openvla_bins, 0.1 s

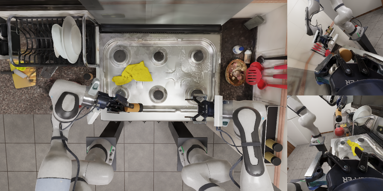R 207 64 1048, -92 -1 40, 4 -100 6, 82. L -65 59 988, 90 27 34, -43 46 77, 42. Camera 1372, 0 11 -99

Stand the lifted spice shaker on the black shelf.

121 125 130 128 124 128 238 138 126 134 132 133 130 6
